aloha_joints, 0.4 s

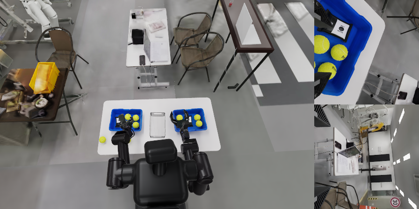R joints 15 -3 3 -111 -7 1 5, 517 -189 350, 99 14 -3, 14 -99 -8, 104. L joints 0 1 5 -114 31 58 33, 506 270 206, 68 19 -71, 35 -93 10, 84. Camera -81 14 1602, 46 -2 -89, -6 -100 0
[-0.004, 0.022, 0.087, -1.985, 0.536, 1.005, 0.584, 0.80, 0.268, -0.048, 0.046, -1.939, -0.118, 0.020, 0.096, 1.00]

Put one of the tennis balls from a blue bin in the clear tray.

[-0.404, 0.010, 0.200, -1.362, 0.743, 1.142, 0.867, 0.80, 0.268, -0.048, 0.046, -1.939, -0.118, 0.020, 0.096, 1.00]
